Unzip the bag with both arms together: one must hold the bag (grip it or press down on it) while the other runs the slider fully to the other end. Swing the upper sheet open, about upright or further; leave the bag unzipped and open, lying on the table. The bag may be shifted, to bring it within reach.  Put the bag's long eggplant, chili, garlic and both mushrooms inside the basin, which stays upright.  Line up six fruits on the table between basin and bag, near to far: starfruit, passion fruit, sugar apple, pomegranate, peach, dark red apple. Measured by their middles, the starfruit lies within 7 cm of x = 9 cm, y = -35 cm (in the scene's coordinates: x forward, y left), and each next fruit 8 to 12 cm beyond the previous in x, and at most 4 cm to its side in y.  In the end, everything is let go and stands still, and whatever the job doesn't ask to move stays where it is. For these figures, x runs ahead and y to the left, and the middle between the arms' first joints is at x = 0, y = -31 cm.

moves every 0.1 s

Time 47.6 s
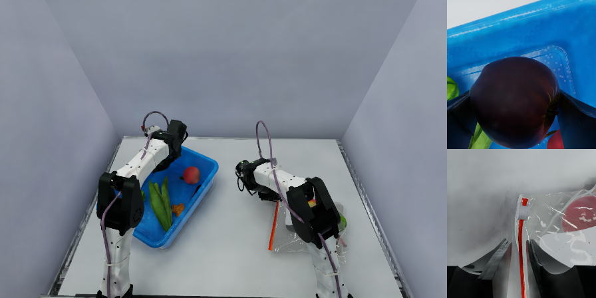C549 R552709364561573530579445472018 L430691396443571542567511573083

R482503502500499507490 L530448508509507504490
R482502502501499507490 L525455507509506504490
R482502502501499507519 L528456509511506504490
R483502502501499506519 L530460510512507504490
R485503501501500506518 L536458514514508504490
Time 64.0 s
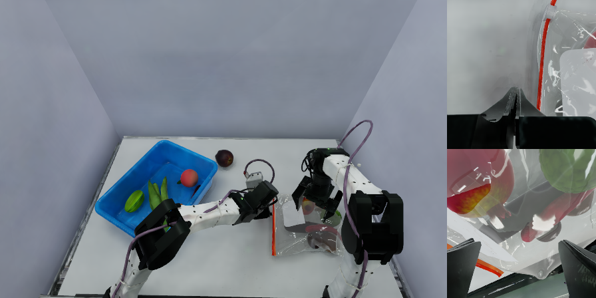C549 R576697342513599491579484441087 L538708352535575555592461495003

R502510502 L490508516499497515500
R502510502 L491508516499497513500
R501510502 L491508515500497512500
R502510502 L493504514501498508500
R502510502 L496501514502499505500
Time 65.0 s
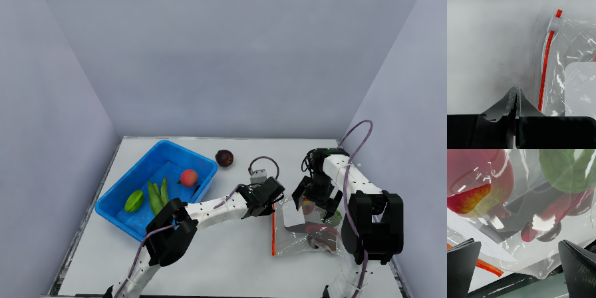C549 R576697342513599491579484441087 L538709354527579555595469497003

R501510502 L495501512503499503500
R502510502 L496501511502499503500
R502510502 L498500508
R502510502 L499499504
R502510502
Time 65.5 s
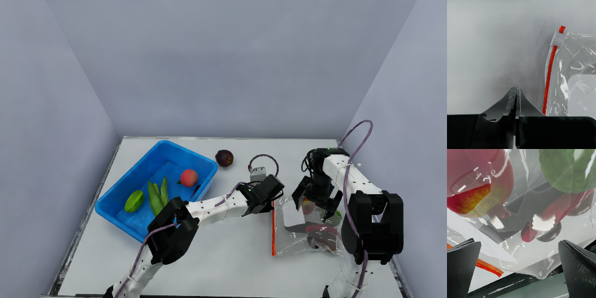C549 R576697342513599491579484441087 L537709358525578557596471498003

R502510502 L499500498
R502510502 L500500498
R502510502
R502510502
R501510502
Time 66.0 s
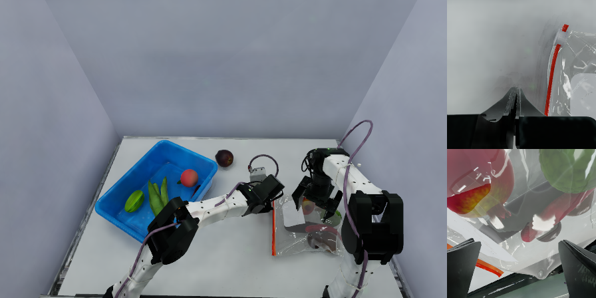C549 R576697342513599491579484441087 L537710357524579556596472498003

R502510502 L502499499
R502510502 L502499499
R502510502 L502499499
R502510502
R501510502 L501487503
R502510502 L501474507
R502510502 L502472509501501497511
R502510502 L502477509502501496511
R502510502 L498492505501502495508
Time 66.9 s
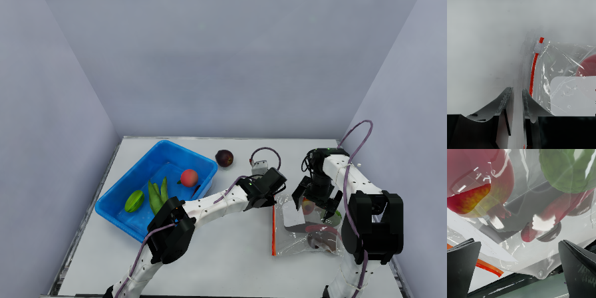C549 R576697342513599491579484441087 L539702360527577559595469497013

R502510502 L498495503502503493500
R502510502 L501495502504503490500
R502510502 L502491502505504488500
R502510502 L507479505507504484500
R502510502 L511471507509504482500
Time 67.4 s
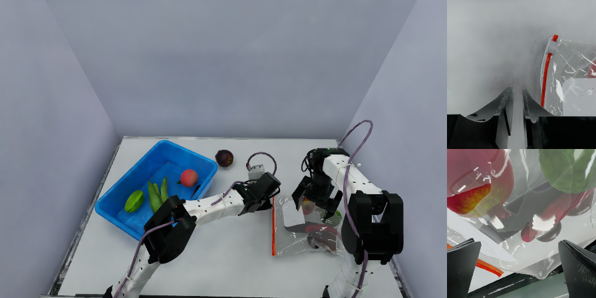C549 R576697342513599491579484441087 L538708360532575558593464495013

R502510502 L511469509509504481500
R502510502 L511472508509504481500
R502510502 L511475507509504482500
R502510502 L510476506509504482500
R502510502 L508475505508504485500
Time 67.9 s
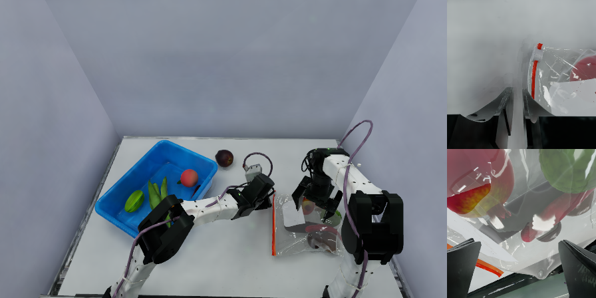C549 R576697342513599491579484441087 L540707362543566562587452491013

R501510502 L506473504507503488500
R502510502 L505472503505503491500
R502510502 L503473502505502493500
R502510502 L501476500504502494500
R502510502 L500477500503502495500
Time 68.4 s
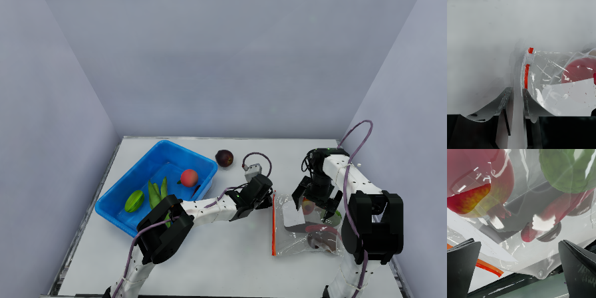C549 R576697342513599491579484441087 L542705363547561563584447488013

R501510502 L500479500503502495500
R502510502 L500486501502501497500
R502510502 L500497500
R501510502 L499507498
R502510502 L499511497
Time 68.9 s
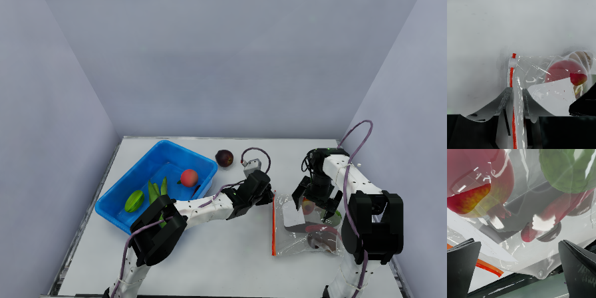C549 R576697342513599491579484441087 L542698363551556565581443486013

R502510502 L499510498
R502510502 L499509498
R502510502 L499508499
R502510502 L499508499
R502510502 L500508499
R502510502 L499508499
R502510502 L499507499
R502510502 L500507499
R502510502 L500506499
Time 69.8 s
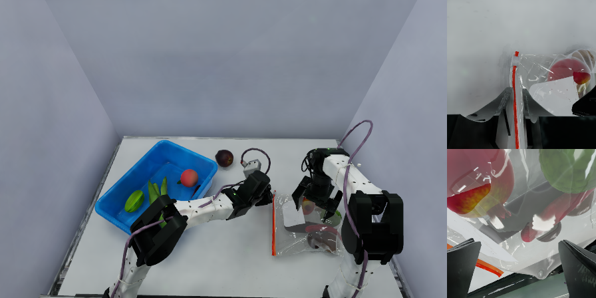C549 R576697342513599491579484441087 L542699363550558564582444486013

R501510502 L500505500
R502510502 L501503500
R502510502
R502510502 L501498500
R502510502 L502497500
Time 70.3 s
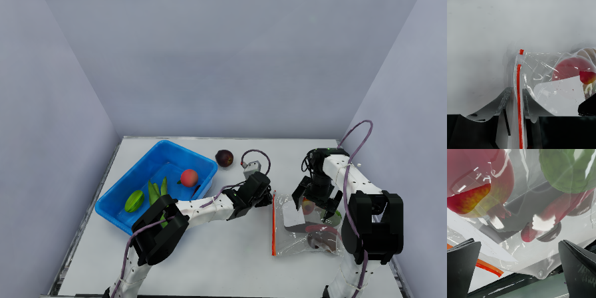C549 R576697342513599491579484441087 L541701363550559564582445487013

R501510502 L502497500
R502510502 L504499512501500500493
R501510502 L507501522502499500493
R502510502 L507500522502499500495
R502510502 L505500526503498501500
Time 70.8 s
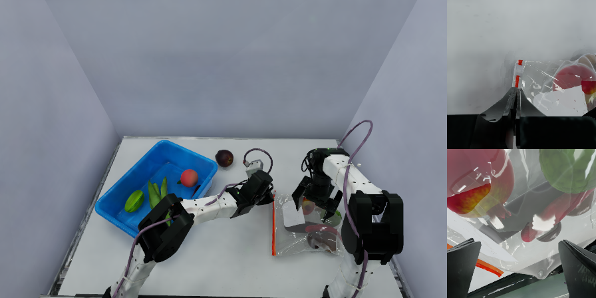C549 R576697342513599491579484441087 L543703366549559564583446487003

R502510502 L503498525503497501500
R502510502 L505495527504498501500
R502510502 L503495522503498500500
R501510502 L501499516502498501500
R502510502 L501501512
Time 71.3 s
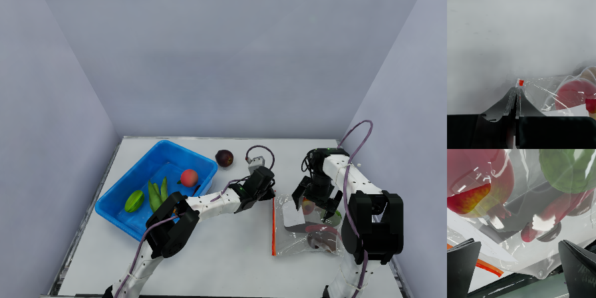C549 R576697342513599491579484441087 L546705372548558565584447486003

R502510502 L503501510
R502510502 L504502508
R502510502 L504505506
R501510502 L505508505
R501510502 L504508503
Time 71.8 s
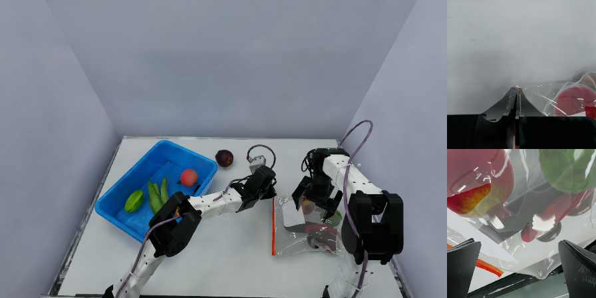C549 R576697342513599491579484441087 L547705374547557567584447486003

R502510502 L503507501
R502510502 L503504500
R502510502 L503504500
R501510502 L502504501
R502510502 L502504501
R502510502 L502504501
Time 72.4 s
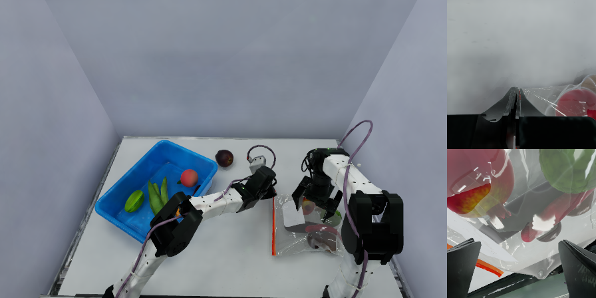C549 R576697342513599491579484441087 L547706374547557568584447487003

R501510502 L501504499
R502510502 L500504499
R502510502 L500504499
R502510502 L499504499
R501510502 L500504499
R501510502 L500504499
R502510502 L500504498
R502510502 L499504499
R502510502 L499504499
R502510502 L500504497500500500500
R501510502 L502505495
R502510502 L502504492500499499500
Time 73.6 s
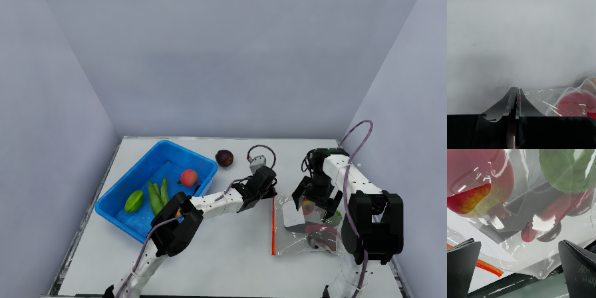C549 R576697342513599491579484440087 L547706375547556568584447487003

R502510502 L501504488
R502510502 L500503483499500498500
R502510502 L501502478499500498500
R502510502 L501501475
R502510502 L501500471497503500500
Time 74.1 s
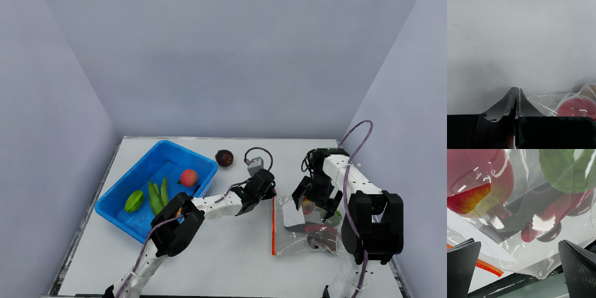C549 R576697342513599491579484440087 L547707376546552572581443489003

R502510502 L501499468496504502500
R502510502 L501499466495505503500
R501510502 L501499464494506504500
R501510503 L501500463494506505500
R502510503 L501500464494507505500
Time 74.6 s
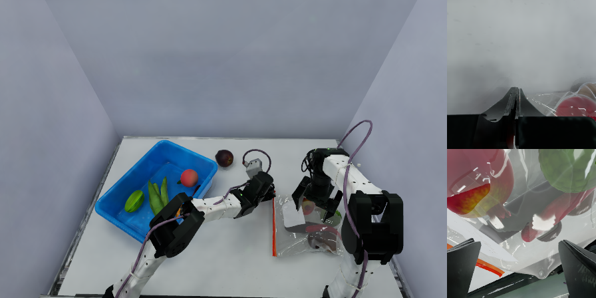C549 R576697342513599491579484441087 L546707375546550573580441490003

R501510503 L502499466495507505500
R501510503 L503499467495507505500
R501510503 L503499467495507505500
R501510503 L503500468494507505500
R501510503 L503499468494507505500
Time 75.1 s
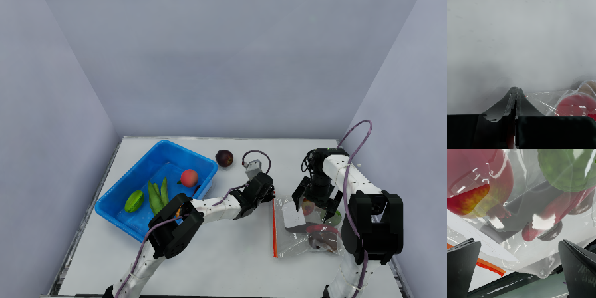C549 R576697342513599490579484441087 L546707373546551573581442490003

R501510504 L504499470495507504500
R501510505 L506499476496506503500
R500509506 L507499485497505501500
R498509507 L507498493498504499500
R497509508 L506498498499503498500
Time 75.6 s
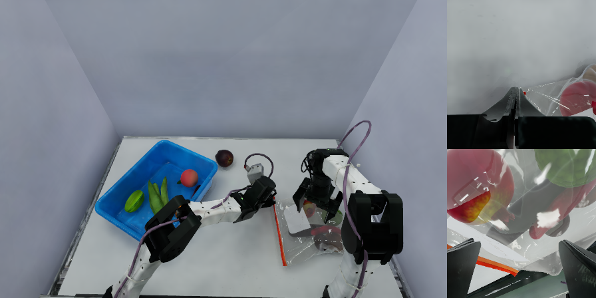C549 R577698341516598489579481442088 L545707367545556569584446490002

R497509508 L506498498500503498500
R497509508 L506497499500503498500
R497509508 L506497499500503498500
R497509508 L506497499500502497500
R497509508 L506497500500502497500
R497509507 L506497500500502497500
R497509508 L506497500500502497500
R497509508 L506497500500502497500
R497509508 L506497500500501497500
R497509508 L501488501500501497500
R497509508 L497479501500501497500
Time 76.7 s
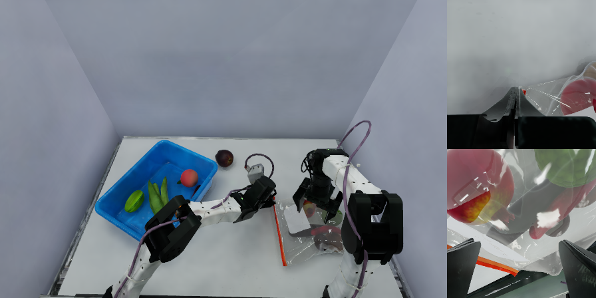C549 R577698341516598489579481442088 L545708366546557568584446489002

R497509508 L495476496498501498533
R497509508 L492473491496501499533
R495508509 L492473487496498499525
R494507509502500503500 L493469488497494498500
R493507509503500503500 L493470487497492499500
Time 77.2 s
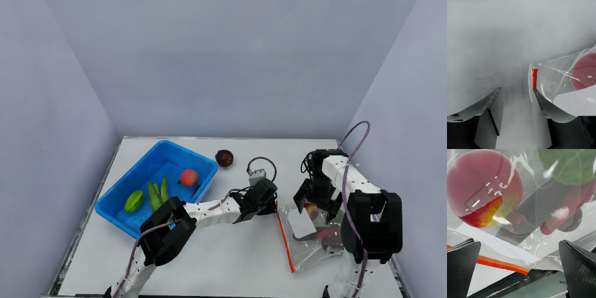C549 R578698340518597487578478442088 L543709355546569556587451489034

R493506510503500504500 L494473487496491499500
R493506511504500503500 L494475487496490499500
R493505511504500503500 L489480491496489501500
R493505511504500503500 L483482510500486502500
R493505511504500503500 L481483526504485501500
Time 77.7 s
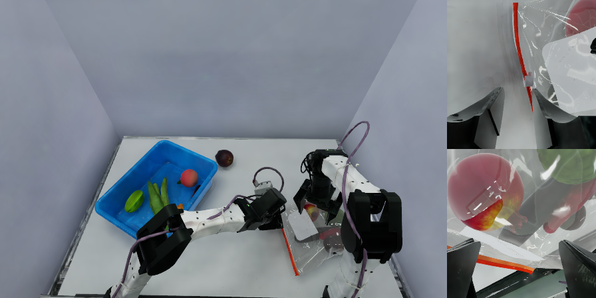C549 R579698340519597487578477442088 L545707337547578541588452492034

R494505511504500503500 L486488543508484500500
R494505511504500503500 L493494553510485499500
R494505511504500503500 L499499562512484498500
R493505511504500503500 L504506568512484498500
R493505511504500504500 L504509566513485498500
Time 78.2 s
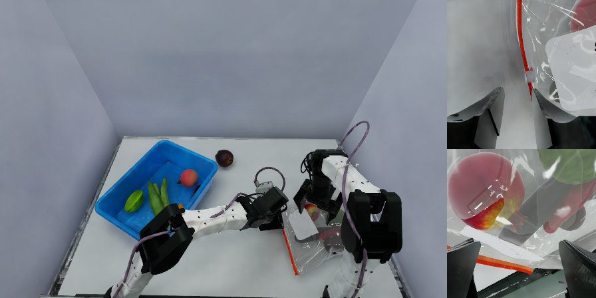C549 R579698340519597487578477442088 L547707338545580539588454493034

R493505511504500504500 L503512565513485497500
R491505510504500505500 L496513558512485498500
R490505510503500505500 L491511554512484500500
R491503509503500505500 L484508553511484502465
R491501509503501505500 L482507552511484503465
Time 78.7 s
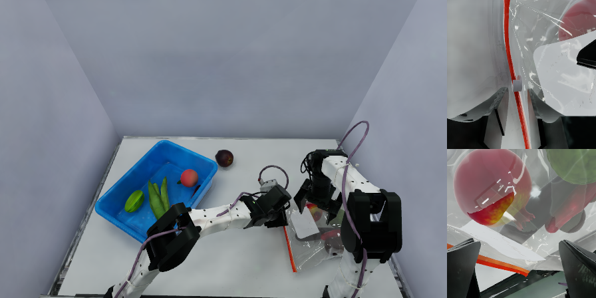C549 R579699340520597487578476442088 L553708340551577539585447492022

R491499509503501505500 L478509551511484505476
R491497509503501505500 L476511551511484506482
R490497510503503505500 L478511555511489506482
R489497510503505505500 L479511558512494506482
R488497510503507505500 L481511562512501507490
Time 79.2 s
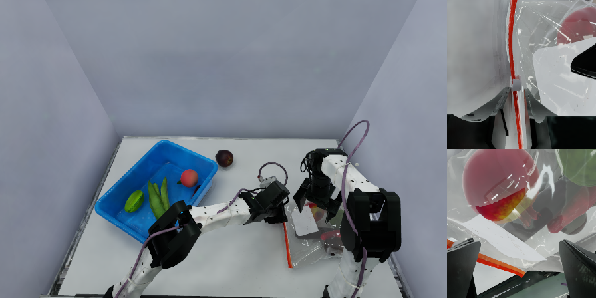C549 R579699342519597488577478440088 L554708344554576537583445491017

R487497508503508504500 L482511564513506507490
R487497507502509504500 L484511563513509508490
R487498505501509504500 L483512560513512508490
R490498503500508504500 L481512551513506509490
R491499501499505504500 L478512544513501509490
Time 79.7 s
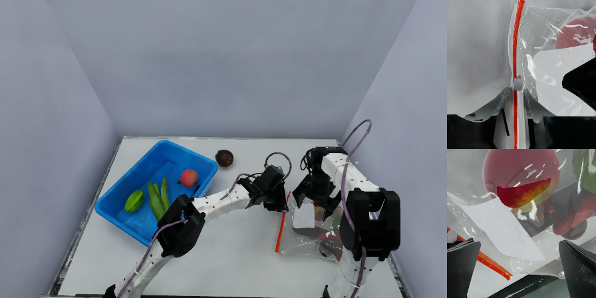C549 R578698344518598490572480433088 L557708353564573525577441475015

R492499500499503504500 L476512538513495510521
R492499500499502504500 L475512537512493510521
R492499500499502504500 L475512537512492510520
R492499500499502504500 L479507534510491508500
R492502500499502504500 L473497527510490507500
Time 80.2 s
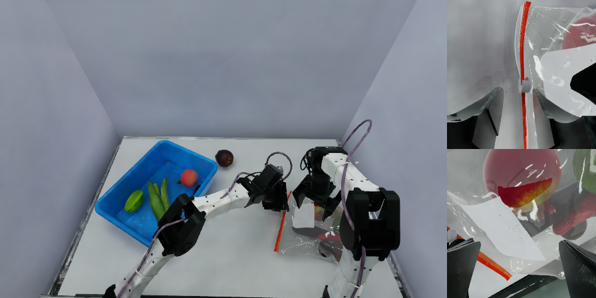C549 R578698344518598490571480433088 L556709354563573525577444469036

R492505500499502504500 L466487521509489507500
R492505500499502504500 L466488519507489507500
R492508500499502504500 L461481516507488507477
R492510500499501504500 L461477513505488507477
R492511500499501504500 L463479510505489507482
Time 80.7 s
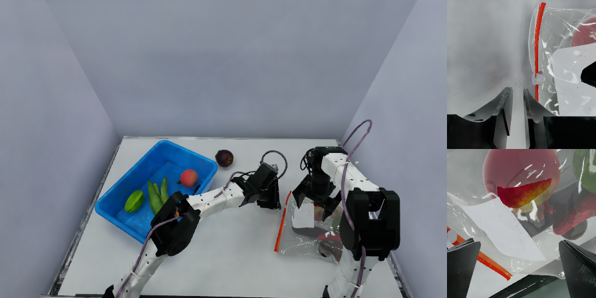C549 R578698344518598490571480433088 L548709357559575530580449470015

R492511500499501504500 L475476512507489502500
R492511500499501504500 L494466510511490495500
R492511500499501504500 L507459509514491490500
R492511500499501504500 L514454514516491486500
R492511500499502504500 L518451517517490485500
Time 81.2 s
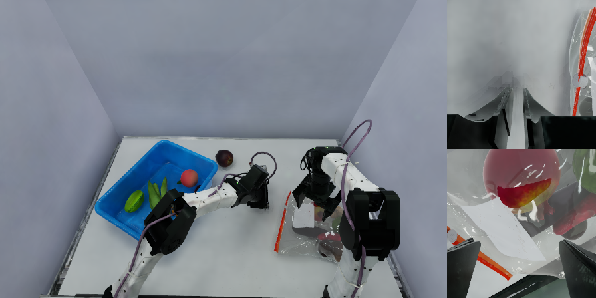C549 R578698344518598490571480433088 L540713360553577536585454474014

R492511500499502504500 L519451517516490484500
R492511500499502504500 L518451515515490485500
R492511500499501504500 L518451514514490484500
R492511500499501504500 L517450513514490484500
R492511500499502504500 L517449513513490484500
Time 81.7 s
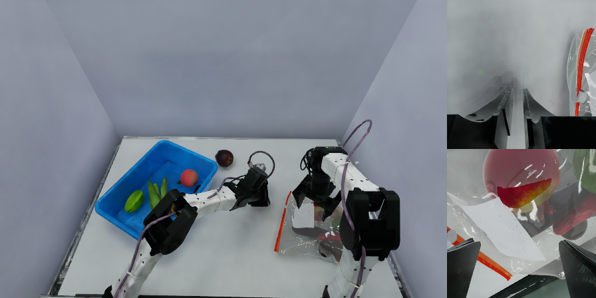C549 R578698344518598490571480433088 L541713364555570546584452473014

R492511500499502504500 L516449510512492485500
R493511500499502504500 L516449507510493486500
R492511500499501504500 L515451504508494488500
R492511500499501504500 L514452502507494489500
R492511500499501504500 L513453501507494489500
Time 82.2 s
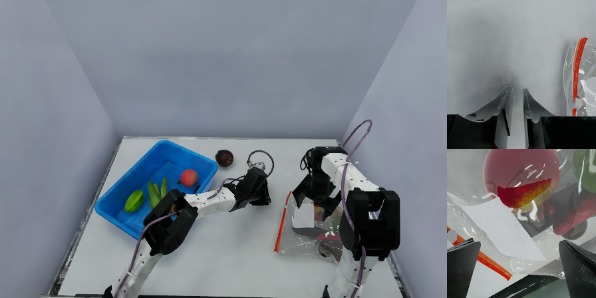C549 R578698344518598490571480433088 L542712366556567549583450474014

R492511500499501504500 L513453501507494489500
R492511500499502504500 L511455503507495490500
R492511500499501504500 L511463501505497491500
R492511500499502504500 L508477500503499494500
R492511500499502504500 L503494499
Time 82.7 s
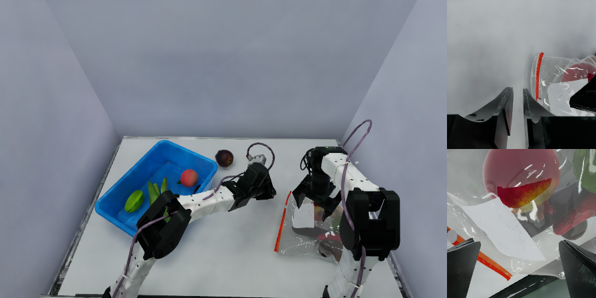C549 R578698344518598490571480433088 L546698367560556556578443474014

R493511500499502504500 L499507499
R492511500499501504500 L497511498498500503500
R492511500499501504500 L497511498499500503500
R492511500499501504500 L497510499499500503500
R492511500499502504500 L497510498498501503500
R492511500499502504500 L499508499
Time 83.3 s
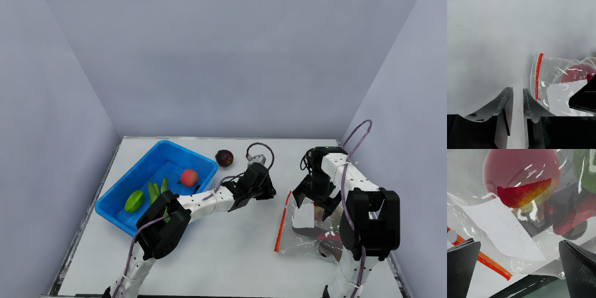C549 R578698344518598490571480433088 L545699367560557557578443475014

R492511500499501504500 L499507499
R492511500499501504500 L500506499
R492511500499502504500 L500504500
R492511500499502504500 L501503501
R492511500499502504500 L501503501
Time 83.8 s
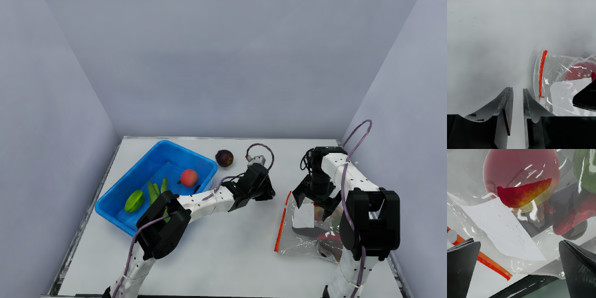C549 R578698344518598490571480433088 L545700367559559556579444476014

R492511500499501504500 L502502501
R492511500499501504500 L502501501
R492511500499502504500 L502500502
R493511500499502504500 L502497502
R493511500499502504500 L503495501
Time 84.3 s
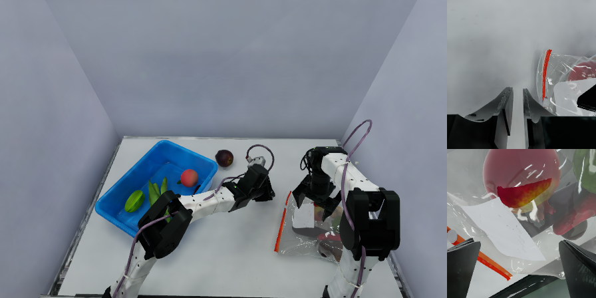C549 R578698344518598490571480433088 L545702367558559556580445476014

R492511500499501504500 L502495501
R492511500499501504500 L501497500
R492511500499501504500
R492510500499501504500
R492511500499501504500
R492511500499501504500
R492511500499502504500
R495504500499501504500 L507498499501501499500
R499498500499501504500 L515499497501502499500
R499489500499501504500 L521498497501503499500
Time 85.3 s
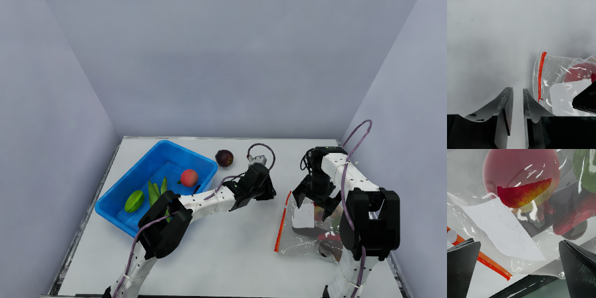C549 R578698344518598490571480433088 L547700367560558556578444474014

R498481500499501504500 L525501495500504500500
R505480494499502504500 L525505491499505501500
R511479488500503503500 L523508490498505502500
R517479481500504502500 L515509492498504503500
R523478475500504500500 L507509494498502503500
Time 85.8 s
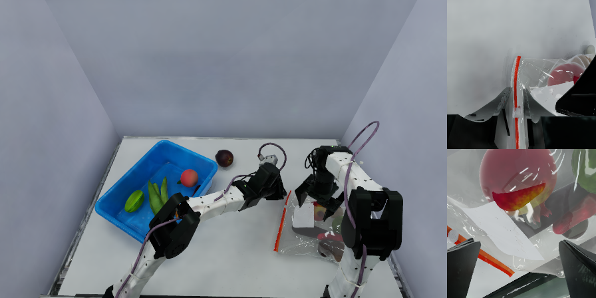C549 R579698345513599489569483429088 L555699366563556553576443470014

R523479472 L501508496498501502500
R520480473500501499500 L499507497
R513486479 L499506498
R509492484 L499506498
R505495488 L499506498
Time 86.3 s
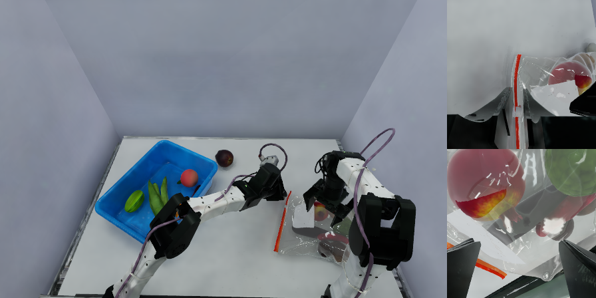C549 R584698339512599489565484425088 L556699365563557552576443470014

R505499488499497499500 L499506498
R505502487498497499500 L500505498
R505502487496497499500 L500504498
R505505487495498499500 L500503498
R505508486495498499500
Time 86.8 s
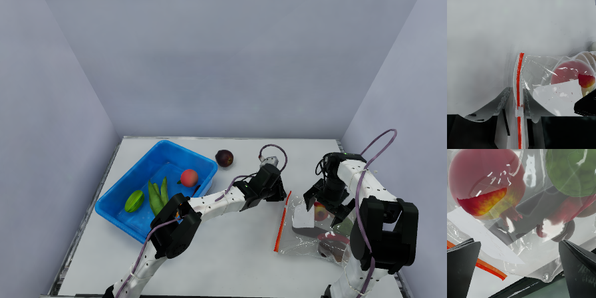C549 R584697339512599492565486425088 L556701365563558552577444470014

R505511486495498499500
R505513487495498499500
R505513486494498499500
R505513486493498499500
R505513487493498499500
R505512487493498499500
R505512487493498499500
R505513486493498499500
R505513486493498499500
R505513486493498499500
R505512487493498499500
R505512487493498499500
R505512487493498499500
R505512486492498499500
R505512486492498499500
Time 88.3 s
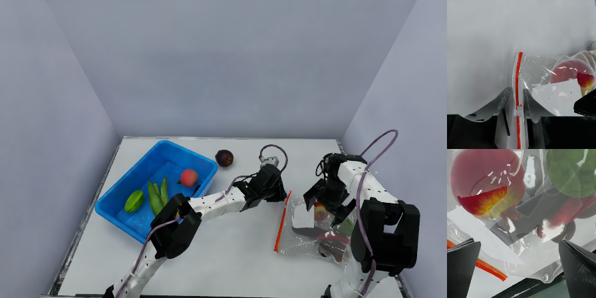C549 R584697339512599494565487425088 L556701365563558552577444470014

R504513490492498499500 L504504497501499499492
R503513493493498499500 L508507493503498498492
R502513497493498499500 L511510493503498498495
R502513500493498499500 L512510494503498498500
R502513500494498499500 L512508500502498497500
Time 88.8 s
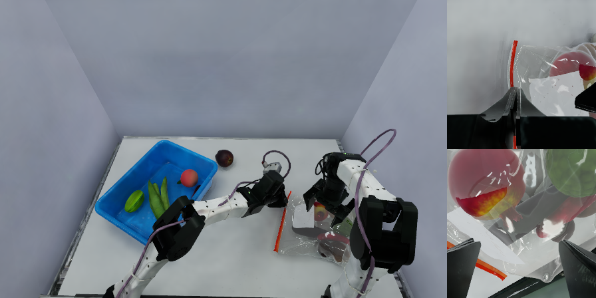C549 R584698339512599492565486425088 L558704361564558551576444468004

R502512500495498499500 L508509504502497498500
R502512500497498499500 L505508506502497498500
R502512500497498499500 L504508504
R502511500497498499500 L503506498501498498500
R502511500497498499500 L503505494500498497500
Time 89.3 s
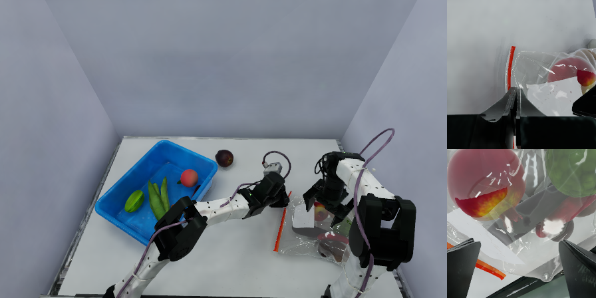C549 R584698339512599490565484426088 L560704362564554554575442469004

R502511500498498499500 L499506484500498497500
R502511500498498499500 L496506475498499498500
R502511500 L492507465496502500500
R502511500 L491507458493505502500
R502511500 L492506455492506502500
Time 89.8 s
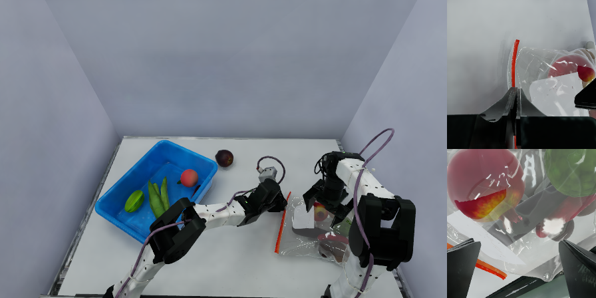C549 R584698339513599489565484426088 L557705358565550557573439471004

R502511501 L492506452491507503500
R502511501 L492506451491508503500
R502511501 L491508449491510504500
R502511502 L484504463492510506500
R502511502 L478501479492509507500
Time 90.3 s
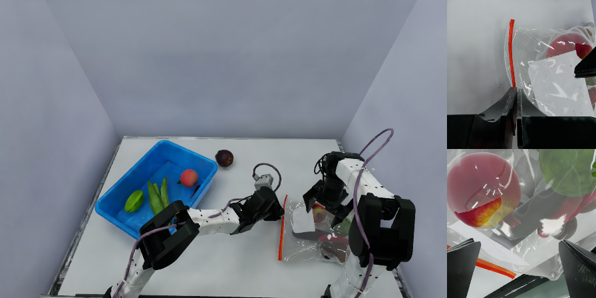C549 R584698339513598488565483426088 L553705350566552554573437472005

R502511503 L477502492492507511500
R502511504 L475504501493504514500
R502511504 L479507504494501517500
R502511504 L482508509496499519500
R502510504 L488504512498498517500
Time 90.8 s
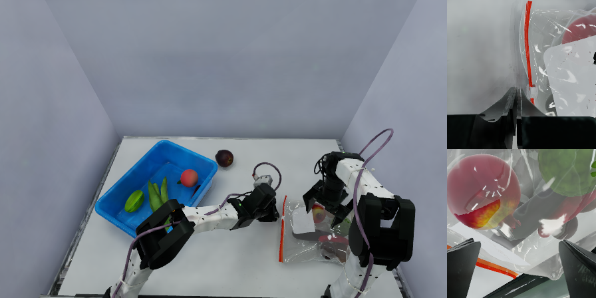C549 R584698339512598488566483427088 L548707347560565546579445474004

R502510504 L493503516500497516500
R502511504 L492507517501496516500
R502510504 L491509516501496517500
R502510504 L491508515501496517500
R502510504 L492505515501497516500
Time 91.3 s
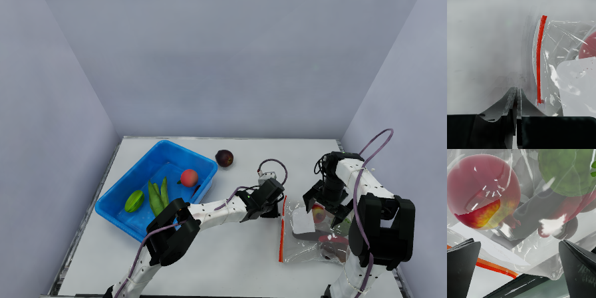C549 R584698339512598488566483427088 L548710352548574547587457478004

R502511504 L493503515501497516500
R502511504 L492503515501497515500
R502510504 L493502514501497514500
R502511504 L493502512502497512500
R502510504 L494500511502498510500
